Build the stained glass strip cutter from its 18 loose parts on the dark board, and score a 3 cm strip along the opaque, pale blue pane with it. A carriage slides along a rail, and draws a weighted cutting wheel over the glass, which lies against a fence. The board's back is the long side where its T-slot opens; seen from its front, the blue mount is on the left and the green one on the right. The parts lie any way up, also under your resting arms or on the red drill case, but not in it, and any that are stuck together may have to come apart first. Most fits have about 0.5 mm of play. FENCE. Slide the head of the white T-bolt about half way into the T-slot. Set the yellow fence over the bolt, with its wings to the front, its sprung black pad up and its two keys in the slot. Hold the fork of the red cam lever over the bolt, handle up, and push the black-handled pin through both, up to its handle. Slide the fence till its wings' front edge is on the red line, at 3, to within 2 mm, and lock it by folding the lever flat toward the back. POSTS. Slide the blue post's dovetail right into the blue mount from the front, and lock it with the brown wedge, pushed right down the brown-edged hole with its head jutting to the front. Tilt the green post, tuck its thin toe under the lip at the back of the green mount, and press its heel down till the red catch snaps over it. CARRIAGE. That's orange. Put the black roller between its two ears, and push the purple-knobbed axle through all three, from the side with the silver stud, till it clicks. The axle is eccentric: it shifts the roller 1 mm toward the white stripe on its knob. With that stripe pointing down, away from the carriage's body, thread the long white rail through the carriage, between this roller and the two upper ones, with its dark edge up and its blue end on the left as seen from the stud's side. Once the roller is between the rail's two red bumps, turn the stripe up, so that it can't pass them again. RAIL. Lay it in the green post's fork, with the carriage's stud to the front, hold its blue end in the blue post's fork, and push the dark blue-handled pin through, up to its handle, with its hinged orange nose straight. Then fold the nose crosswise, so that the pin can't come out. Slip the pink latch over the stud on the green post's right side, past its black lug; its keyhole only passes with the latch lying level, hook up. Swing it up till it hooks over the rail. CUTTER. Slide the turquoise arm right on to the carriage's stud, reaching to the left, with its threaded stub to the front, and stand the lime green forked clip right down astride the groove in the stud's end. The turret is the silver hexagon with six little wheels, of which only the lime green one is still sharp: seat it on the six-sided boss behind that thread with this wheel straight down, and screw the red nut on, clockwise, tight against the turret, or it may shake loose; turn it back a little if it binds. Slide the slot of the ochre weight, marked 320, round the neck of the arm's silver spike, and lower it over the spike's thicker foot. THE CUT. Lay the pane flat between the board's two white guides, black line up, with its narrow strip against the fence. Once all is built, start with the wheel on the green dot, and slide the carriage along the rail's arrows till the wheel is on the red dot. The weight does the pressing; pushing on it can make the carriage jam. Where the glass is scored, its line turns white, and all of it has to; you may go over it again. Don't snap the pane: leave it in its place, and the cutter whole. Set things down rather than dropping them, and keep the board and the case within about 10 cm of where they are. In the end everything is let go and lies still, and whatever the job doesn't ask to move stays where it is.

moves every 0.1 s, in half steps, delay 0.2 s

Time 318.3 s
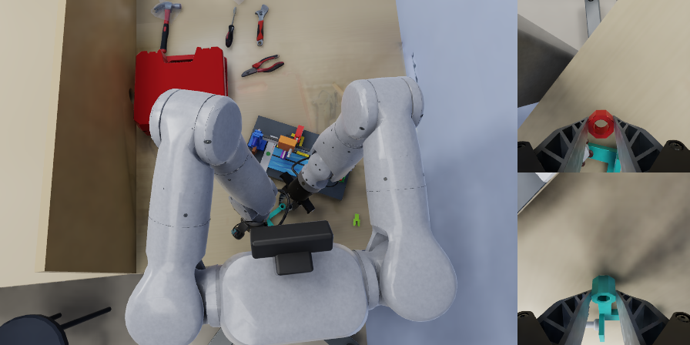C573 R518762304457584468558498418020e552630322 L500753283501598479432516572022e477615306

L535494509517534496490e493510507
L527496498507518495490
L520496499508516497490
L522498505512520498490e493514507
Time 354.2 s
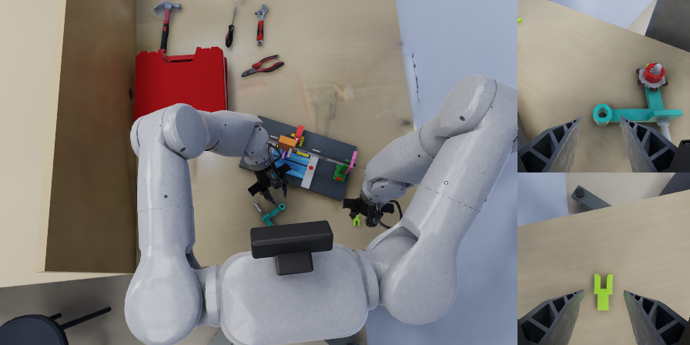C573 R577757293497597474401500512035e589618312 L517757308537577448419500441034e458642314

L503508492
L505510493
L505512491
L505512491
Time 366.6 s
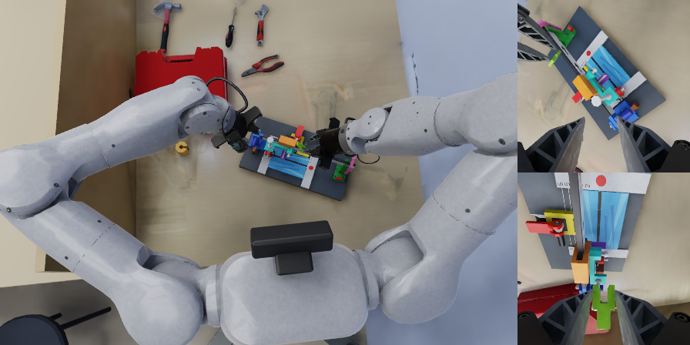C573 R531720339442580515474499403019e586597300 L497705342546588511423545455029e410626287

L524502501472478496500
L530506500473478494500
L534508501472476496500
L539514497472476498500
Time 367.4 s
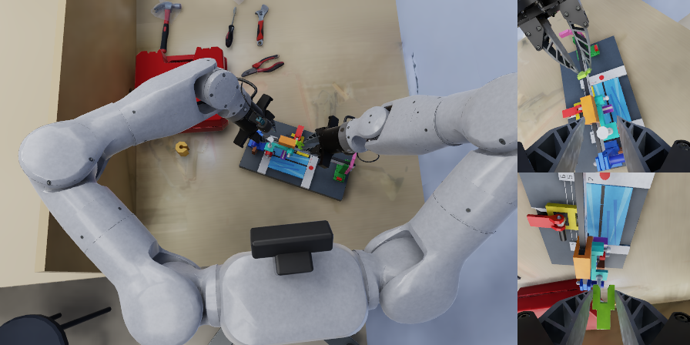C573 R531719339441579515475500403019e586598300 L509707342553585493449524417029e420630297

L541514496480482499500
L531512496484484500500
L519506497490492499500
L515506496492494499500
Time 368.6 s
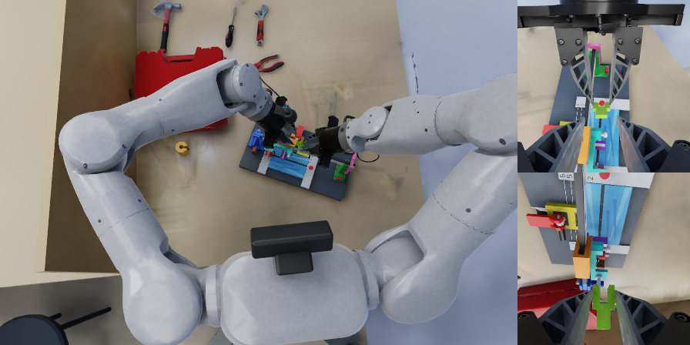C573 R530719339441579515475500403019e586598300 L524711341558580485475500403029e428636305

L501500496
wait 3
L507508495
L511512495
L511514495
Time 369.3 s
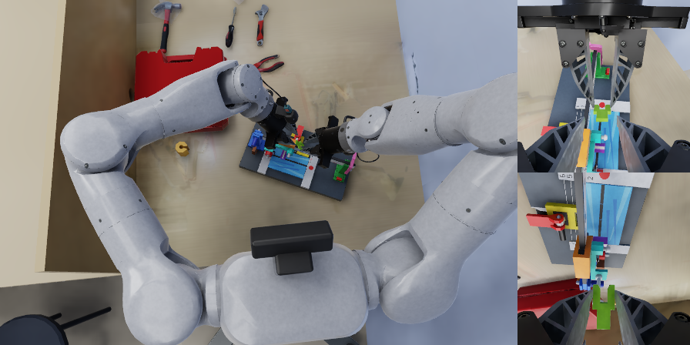C573 R530719339441579515475500403019e586598300 L524712341558580485476500403029e429637305

L506508499
L504508499
L506510499
L508512497
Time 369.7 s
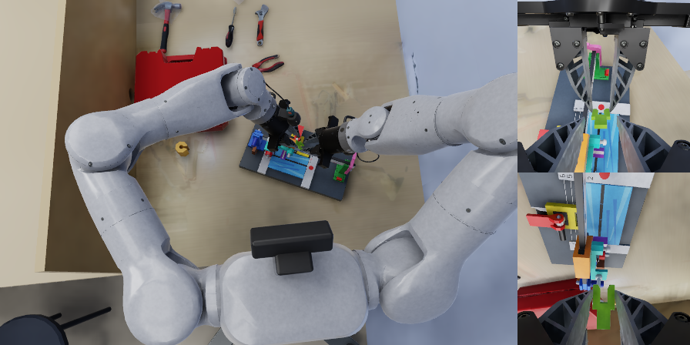C573 R530719339441579515475500403019e586598300 L526714340558580485475500403029e430638306

L508512497
L504508499500502500470
L500506500500502500470
L498504500500500500484
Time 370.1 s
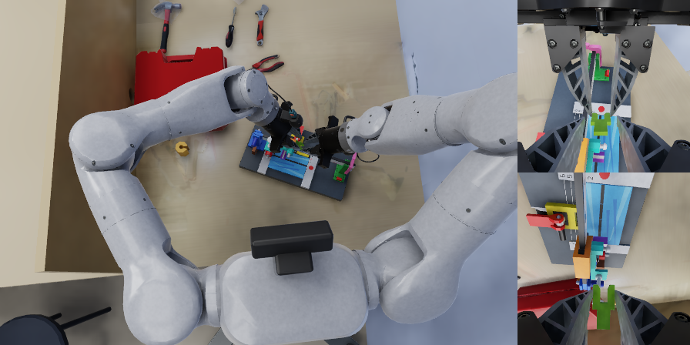C573 R530719339441579515475500403019e586598300 L528715340558580485475500403022e431639306

L498504500500500502489
L498502500500500502489
L498502500500500500489
hold
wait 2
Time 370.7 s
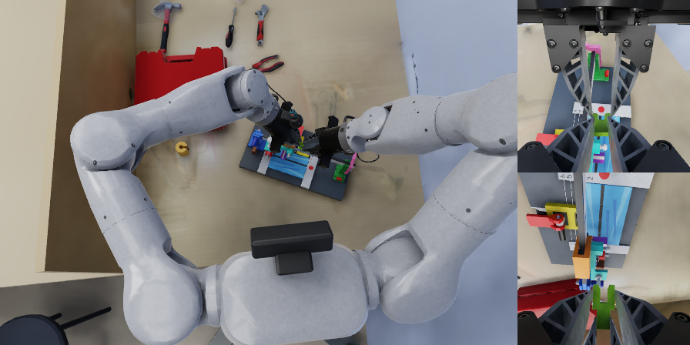C573 R530719339441579515475500403019e586598300 L528715340559580484475500403011e431639306

hold
R500500500500500500516
R500500500500500500516
R510488499500500500513
R519478497
R531462494 L502502500506514503490
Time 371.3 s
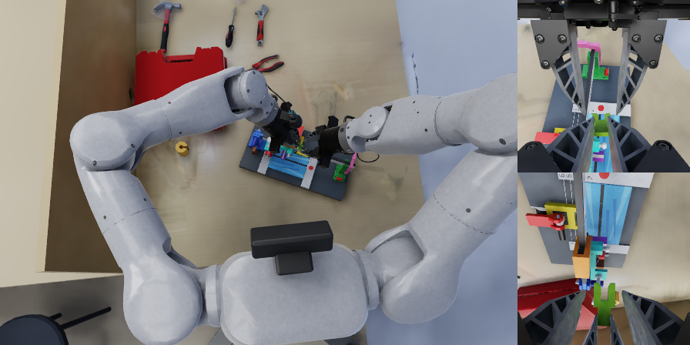C573 R531719339441579515475499403033e586597299 L527716340558580485475500403011e431639306

R540452491 L500506500511528506490
R547480497498504486500 L500508502513534508490
R551514497493506475500 L498508502513534508490
R549530493492504471500 L498508502513534508490
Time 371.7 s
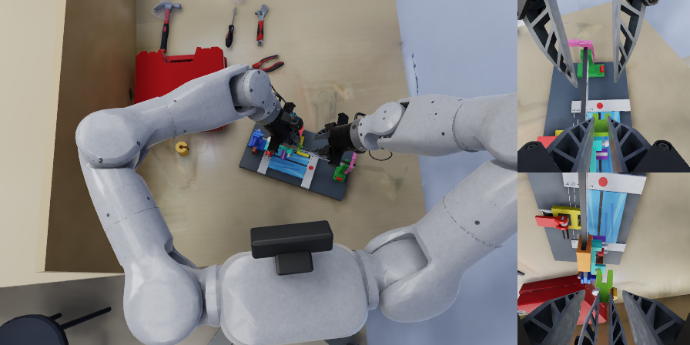C573 R537712338442580514475499403033e588592293 L527717340554582481462504407011e434638308

R549532493490504468500 L498508502513534506490
R551534495490506468500 L500506502515534506490
R549532495492506469500 L498508502515534508490
R549532495492504469500 L498506502513534508490
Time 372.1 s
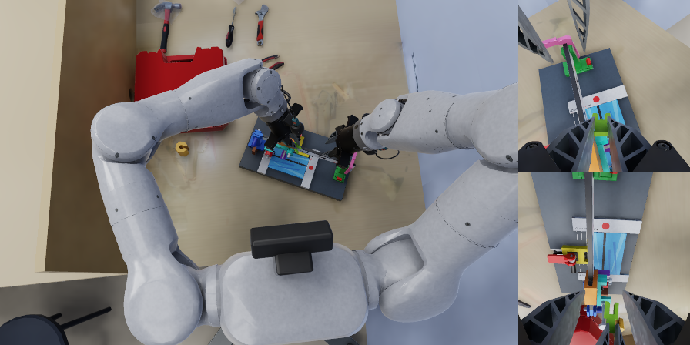C573 R546717336460591511471499404033e582590293 L526719340544587477440510421011e440637310

R545532494490504470500 L498508502513532508490
R529520498494502483500 L500504502508518503490
R510508499499500494500 L500504500508520503490
R504502501 L496506501511530506490
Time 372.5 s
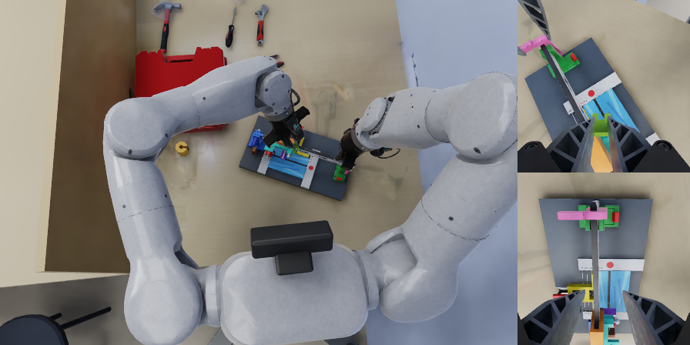C573 R556723335479598506467499406033e575590296 L526721340535591476423513438011e446635311

L498508500513534508490
L498508502515534508490
L498508502515534508490
L498506500513534508490
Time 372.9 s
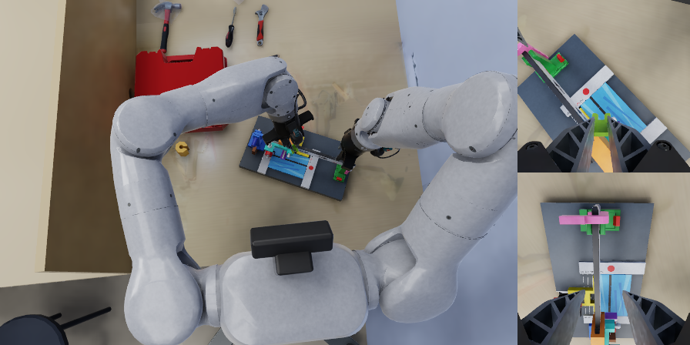C573 R556723335480598507467499406033e574590297 L525723340526594477412514455011e449634312

L498506498513534508490
L498508500513534508490
L498508500513536506490
L498508500513536506490
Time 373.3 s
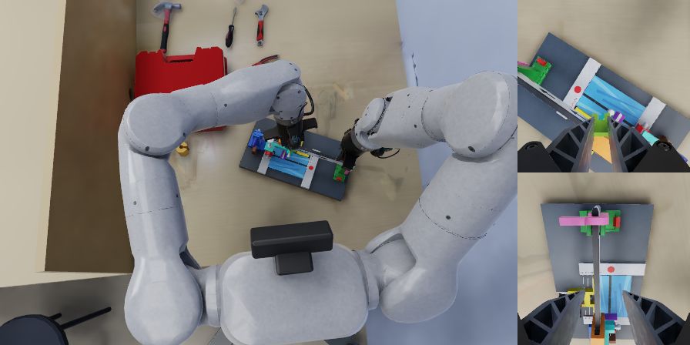C573 R556723335480598506467499406033e574590297 L524724340516597482403512480011e453633312

L498508500513534508490
L500508498513534508490
L500506498513534506490
L498506500513534506490
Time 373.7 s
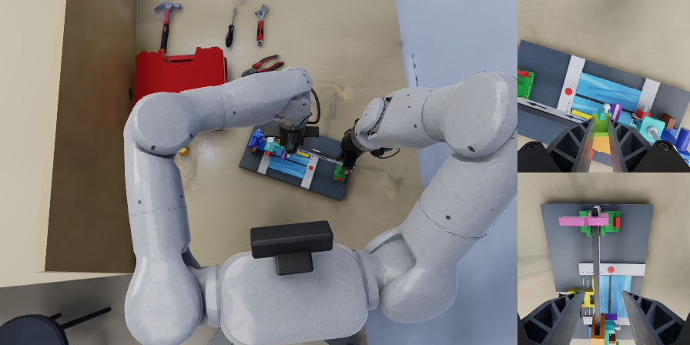C573 R556723335480598506467499406033e574590297 L523726341507599489401508506011e456631313

L498510500509524505490
L501512496505514505490
L500514498504512503490
L501514496504512503490
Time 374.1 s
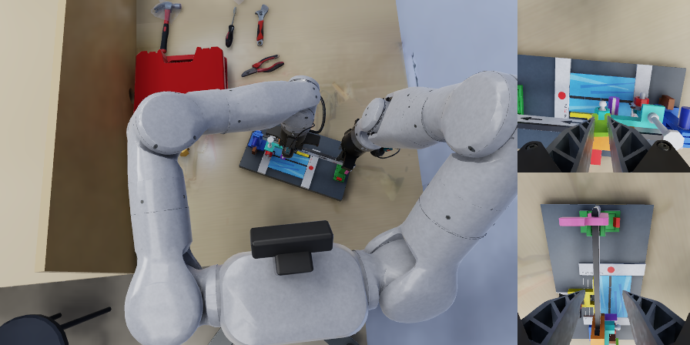C573 R556723335480598506467499406033e574590297 L523728341502600496403503526011e458631313

L498514498504510503490
L501512496502508502490
L498506498
L500502498
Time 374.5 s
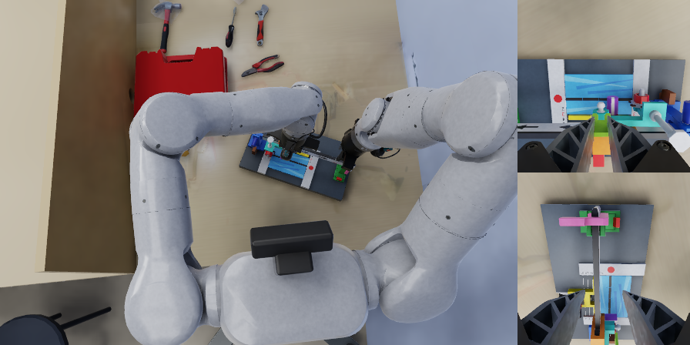C573 R556723335480598506467499406033e574590297 L523731341500600499406501533011e458632313

hold
hold
L500504500
L502508500
L502510500
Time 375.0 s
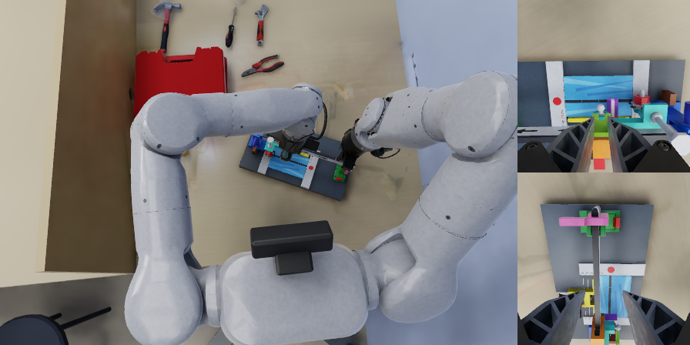C573 R556723335480598506467499406033e574590297 L523731341500600499406500534011e459632313

L502510500500500498490
L500508500
L500506498
L500506498
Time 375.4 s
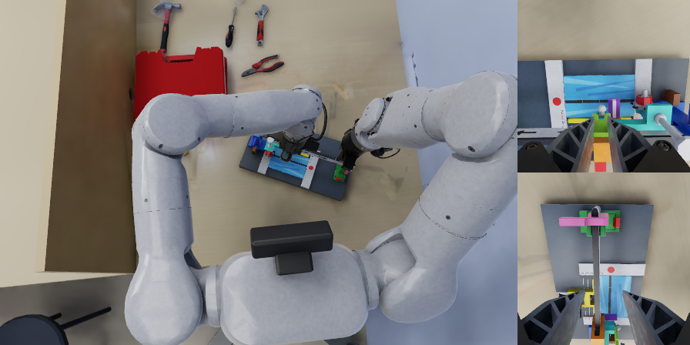C573 R556723335480598506467499406033e574590297 L523733341500600499406501534011e459633313

L498506500
L500506500
L500506502
L500506502
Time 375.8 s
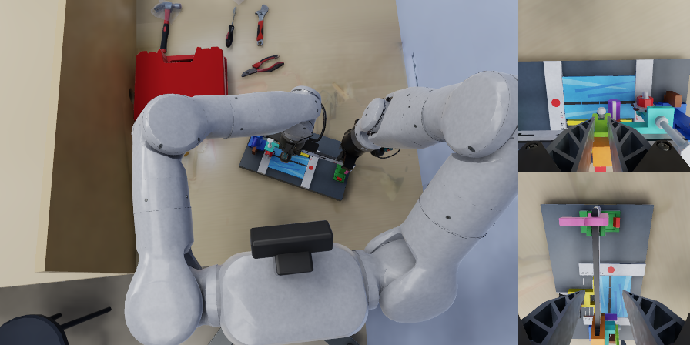C573 R556723335480598506467499406033e574590297 L523734341501600499406501534011e459634313

L500506500
L502506498
L502506498
L500508500
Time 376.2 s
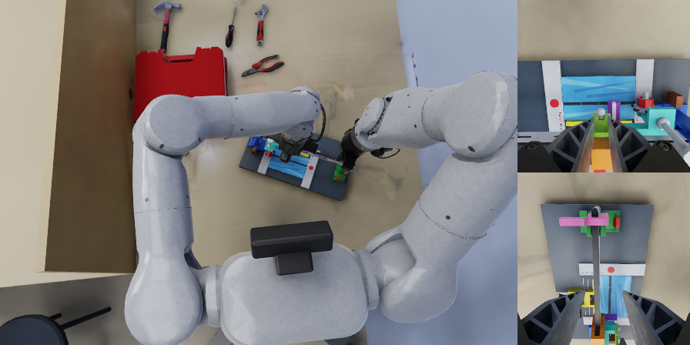C573 R556723335480598506467499406033e574590297 L523735341501600499406501534011e459634313

L500508500
L500508500
L500508500
L500510500
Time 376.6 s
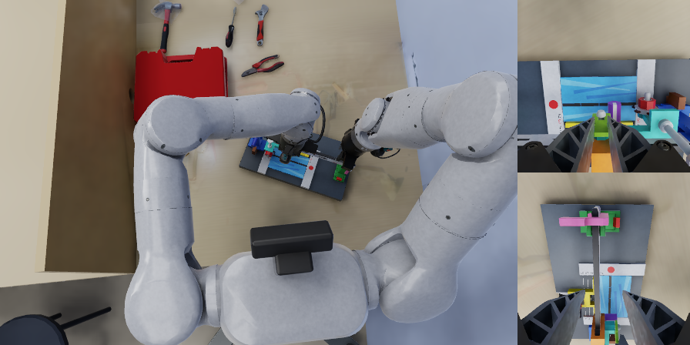C573 R556723335480598506467499406033e574590297 L523736341501600499406501534011e459635314

L500510500
L500506500
hold
hold
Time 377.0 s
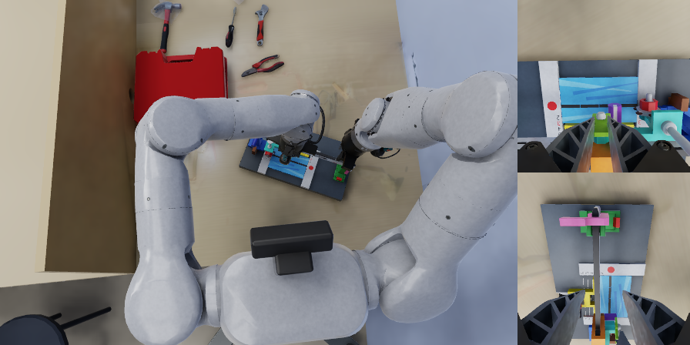C573 R556723335480598506467499406033e574590297 L523738341501600499406501534011e459636314

hold
L500502500500500500517
L500502500500500500517
L500502500500500500513
hold
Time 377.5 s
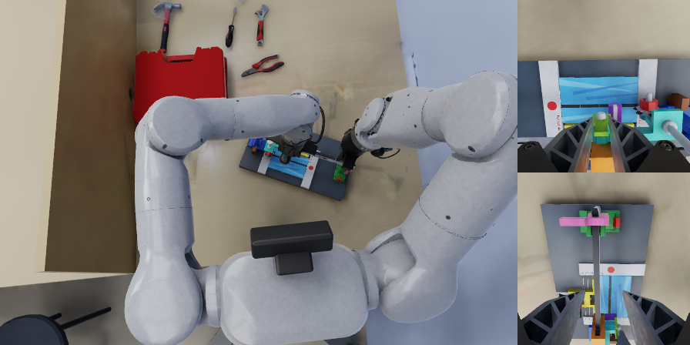C573 R556723335480598506467499406033e574590297 L523738341501600499406501534019e459636314

hold
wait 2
L500476500
L500454500
L501440504
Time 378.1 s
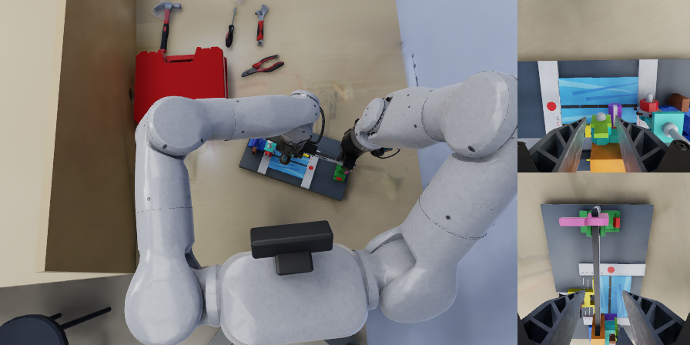C573 R556723335480598506467499406033e574590297 L523738340501600499406501534026e459636314

L499440504
L491458489510514501527
L483478475518526504527
L479488461517532506516
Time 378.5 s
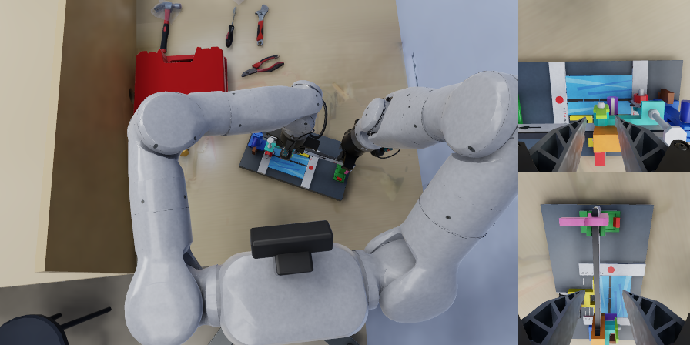C573 R556723335480598506467499406033e574590297 L522728341500600500407500536032e457630312

L477486462517532506500
L473488466518532504500
L468492467516532504500
L460496472513532506500
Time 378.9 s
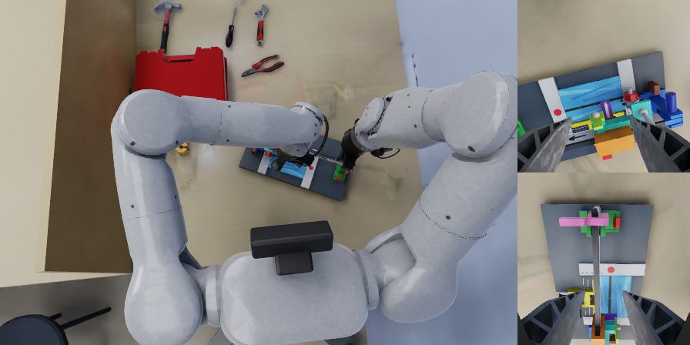C573 R556723335480598506467499406033e574590297 L518725334498599516418489557053e451624310

L455500477511534508500
L441506486509534507500
L432512492505534507500
L427516500501530506500e441492475
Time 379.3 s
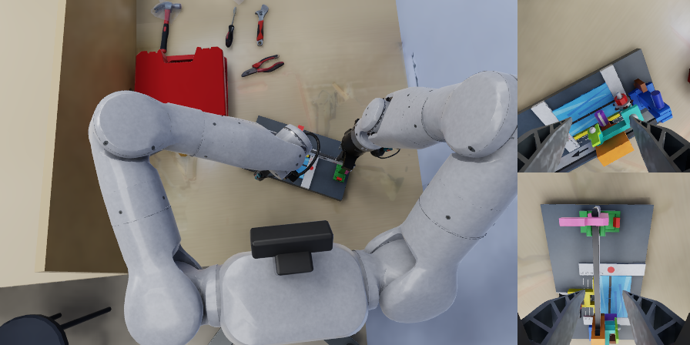C573 R556723335480598506467499406033e574590297 L510725330499597524433481572053e444622308

L426518506499526506500e443490472
L436514509499520506500
L438518511497516504500
L435520515496518501500e463488475
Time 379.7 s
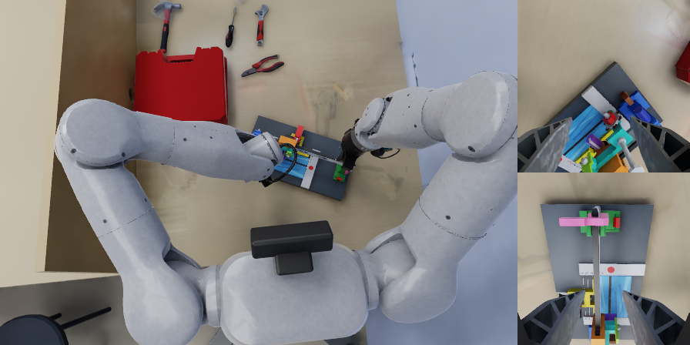C573 R556723335480598506467499406033e574590297 L497728331500597526452477585053e433621303

L429524514493516503500e473478474
L426520524495516503500
L430522526494514501500
L430522526494512501500e490482484
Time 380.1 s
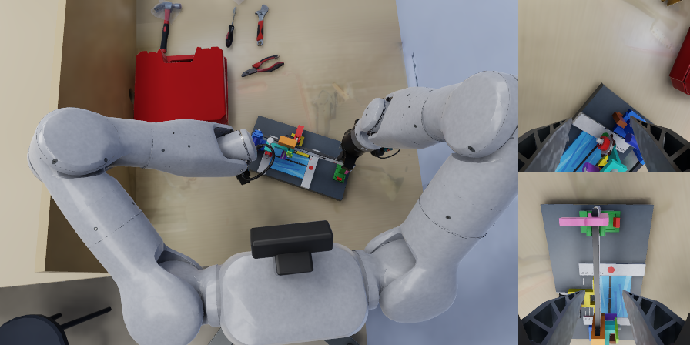C573 R556723335480598506467499406033e574590297 L485732333503597523466480592053e426619298

L429522528494512501500e499480490
L427522528495512503500
L429522528493512503500
L432522527492512501500
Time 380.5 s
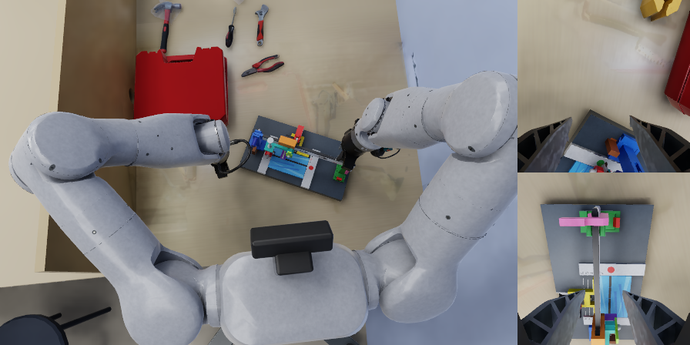C573 R556723335480598506467499406033e574590297 L472737338505598517476484596053e423617295

L431522533494510501500
L431526529494510501500
L434526527492510501500
L432526527492510501500
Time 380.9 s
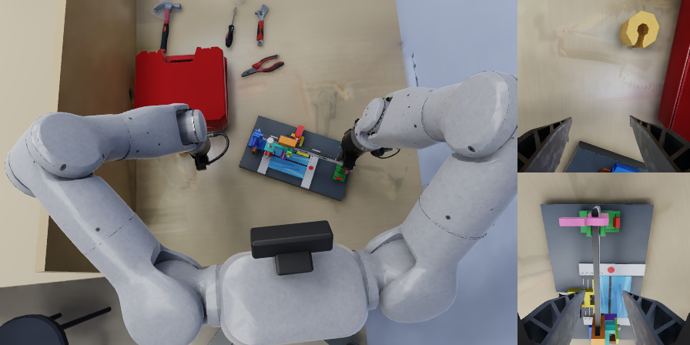C573 R556723335480598506467499406033e574590297 L459742343506599511486490598053e423618295

L438524526494510501500
L457518516496506501500
L468514514496506501500
L470512512496506501500
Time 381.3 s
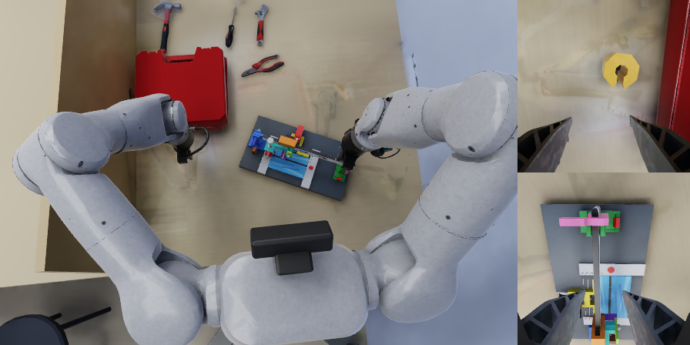C573 R556723335480598506467499406033e574590297 L447747348507600506494495600053e423622297

L468512514498504502500
L474510511498504500500
L481510507
L485508506498502500500
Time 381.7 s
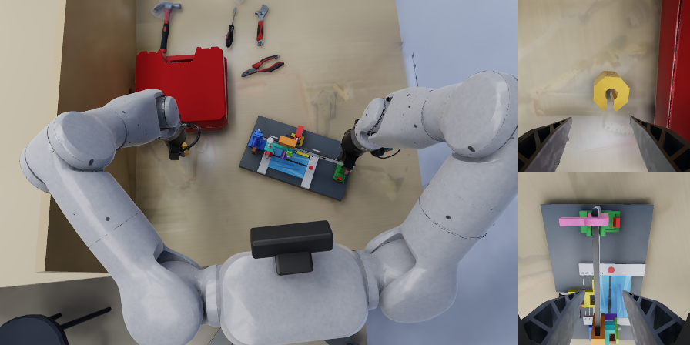C573 R556723335480598506467499406033e574590297 L441749351507600503498497600053e424625299

L487506504
L485504506498502502500
L485506504
L487506506498504500500
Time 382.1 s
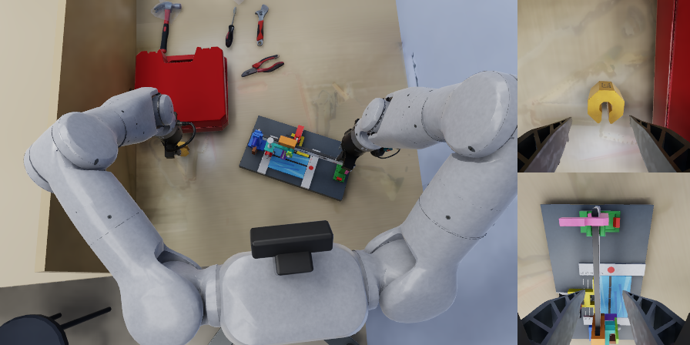C573 R556723335480598506467499406033e574590297 L438750352507600501500499600053e424627300

L492504503
L496502501
hold
hold
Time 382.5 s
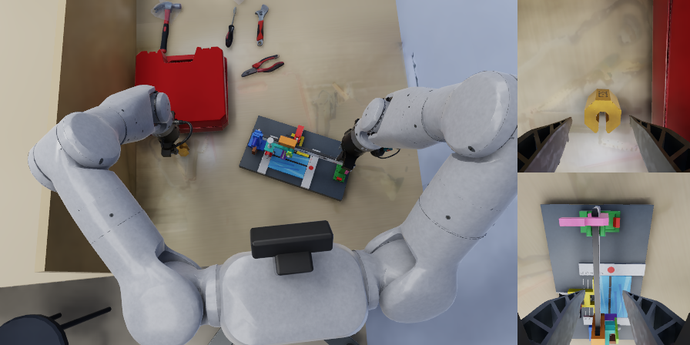C573 R556723335480598506467499406033e574590297 L436751353507600500502500600053e424628300

hold
L500512500
L500522500500502500500
L502524502
L504520503500502500500
L504516503
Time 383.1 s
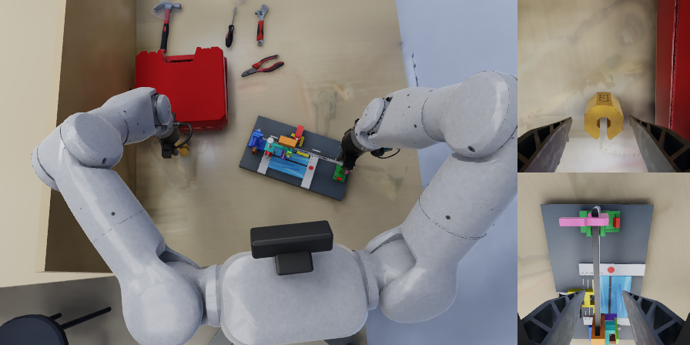C573 R556723335480598506467499406033e574590297 L436754352507600500502500600053e425630301

L504508503
L503508505502502498500
L503510505
L502514502500502500500
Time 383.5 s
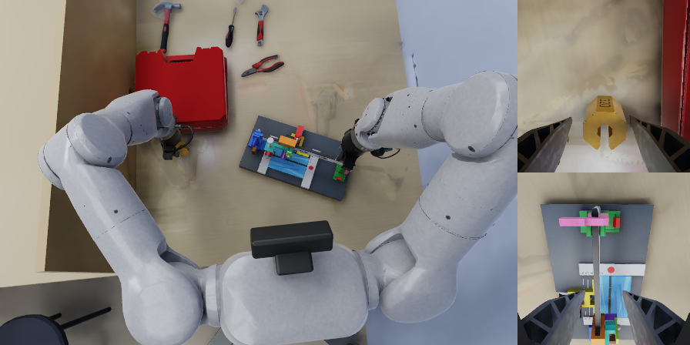C573 R556723335480598506467499406033e574590297 L436757352507600500503500600053e425632302

L501512504
L504506503500502500460
L504502503500502500460
L504500503500500498460
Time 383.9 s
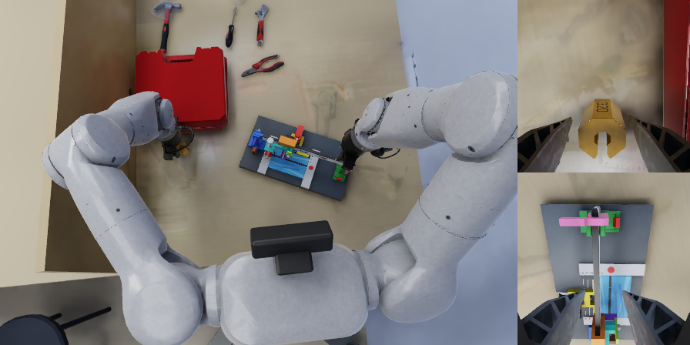C573 R556723335480598506467499406033e574590297 L436759353507600500505500600047e426634303

L504500503500500498462
L504498501500500500462
L504500501500500500462
hold
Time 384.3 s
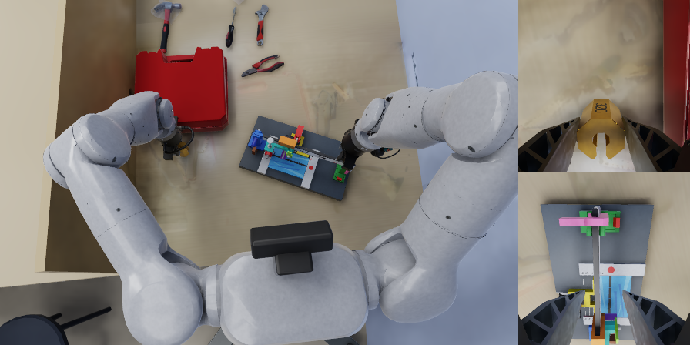C573 R556723335480598506467499406033e574590297 L436759353507600499505500600038e426634303

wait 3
L500454500
L500410500
L522420503504484501490
L549456495504468501490
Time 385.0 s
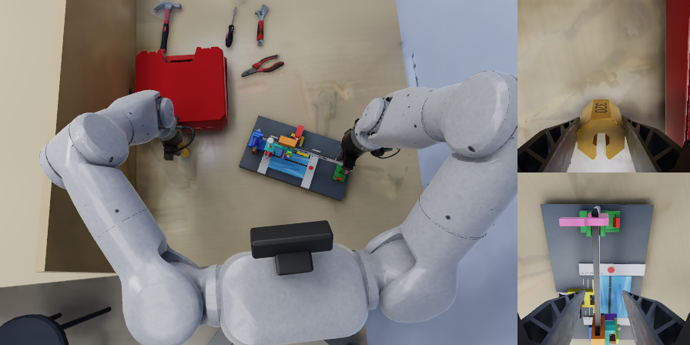C573 R556723335480598506467499406033e574590297 L437754352508600498506501600038e426631302

L569478482500466498490
L569478485502468498490
L569478485502468500490
L569476483502466500490
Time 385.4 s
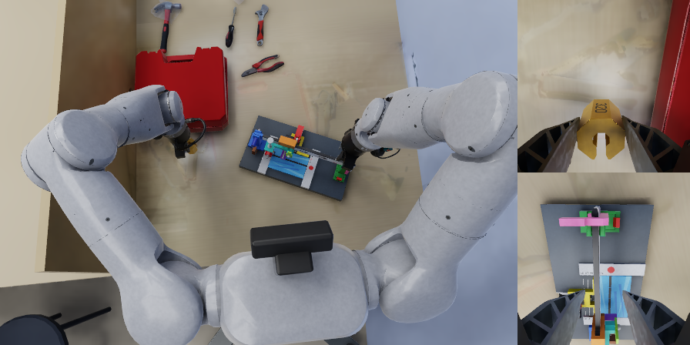C573 R556723335480598506467499406033e574590297 L447746350507600501484500599038e425623299

L571476484502466498490
L569478483502466498490
L569478483502468500490
L571480482500468500490
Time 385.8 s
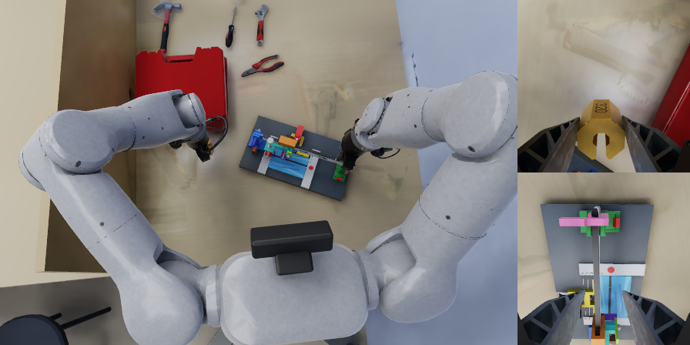C573 R556723335480598506467499406033e574590297 L461742347506600505458499591038e425622298

L571480482500468498490
L571480484502468498490
L569480482502468500490e540480518
L569480482500468500490e554472520
